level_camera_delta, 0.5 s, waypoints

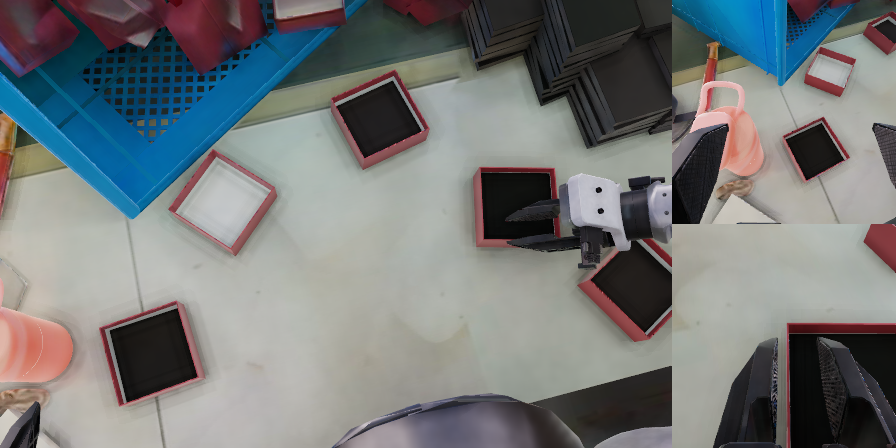R 196 655 170, -84 54 2, 1 -1 100, 21. L -252 449 -7, 11 58 81, 99 -1 -13, 82. Camera 714, 0 96 26, 100 0 0

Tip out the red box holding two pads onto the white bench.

R497523498500500500499 L500500500
